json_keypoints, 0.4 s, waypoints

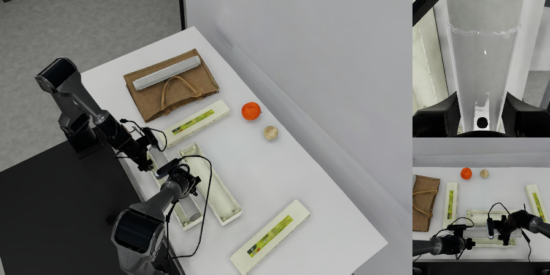R 206 -92 130, 1 22 -98, -100 -1 -1, 42. L 161 97 100, 26 -4 -97, 0 100 -5, 58. Camera 85 -472 1157, 26 44 -86, 86 -52 0
{"right": {"points": [205.0, -117.8, 247.5, 237.0, -91.4, 130.6, 174.6, -92.2, 130.1]}, "left": {"points": [130.5, 102.8, 215.8, 161.2, 136.2, 98.2, 161.5, 58.7, 101.8]}}

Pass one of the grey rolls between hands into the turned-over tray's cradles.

{"right": {"points": [204.8, -118.0, 247.0, 215.4, -91.8, 130.0, 195.4, -92.2, 129.8]}, "left": {"points": [130.4, 116.6, 190.3, 158.1, 151.3, 74.9, 158.0, 91.7, 72.4]}}
